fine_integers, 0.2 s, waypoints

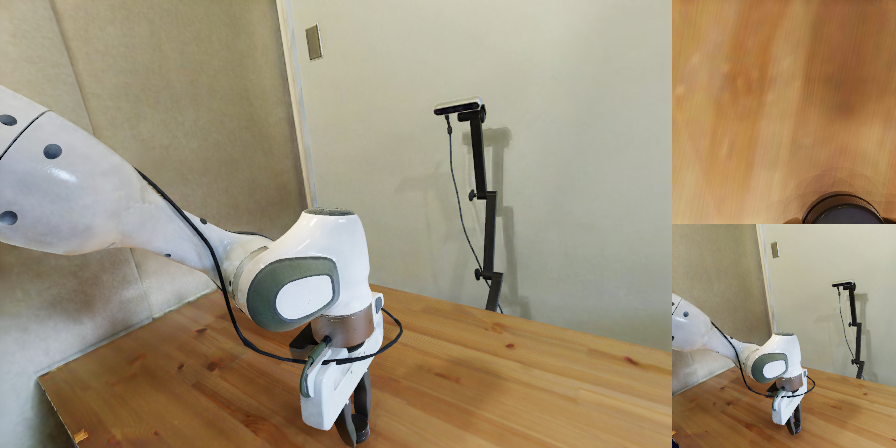R 494 -214 32, -3 -1 -100, 99 14 -3, 40. Camera 168 -477 472, 76 59 -27, 58 -81 -12
49450,-21398,3237,-20434,-23643,401,4000

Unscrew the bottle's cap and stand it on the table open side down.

49188,-21563,1879,-21185,-23194,-8,2894
